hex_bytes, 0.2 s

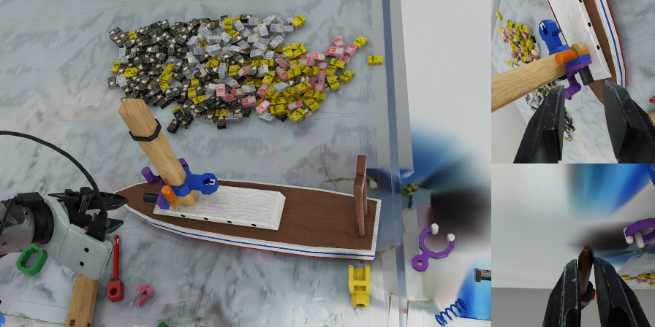R 200 634 230, 14 81 57, -98 2 21, 10. L -292 542 327, 47 75 47, -54 66 -52, 25. Camera 717, -17 81 56, 98 21 0

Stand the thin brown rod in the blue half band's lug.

70E8707CA7E3764908FFF81D7D87F8838828768AED
